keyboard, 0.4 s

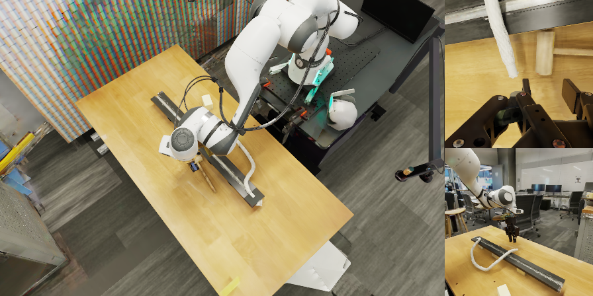R -132 1126 530, -5 96 27, 51 26 -82, 41. Camera 1218, 0 89 46, 100 0 0

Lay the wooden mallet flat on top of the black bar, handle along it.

> d1 f1 x1
